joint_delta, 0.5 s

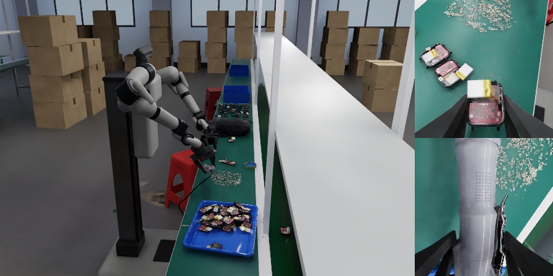R joints -55 83 -88 -130 -28 20 -29, 342 -223 108, 40 11 -91, 81 43 40, 49. L joints -17 80 -59 -116 29 -14 -24, 320 140 55, 29 -79 -54, -94 -35 1, 35. Camera 513 -1747 819, -11 93 -34, 99 12 0

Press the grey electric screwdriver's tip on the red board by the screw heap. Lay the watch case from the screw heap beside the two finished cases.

R558482588615726398440476 L524580533608624372469488
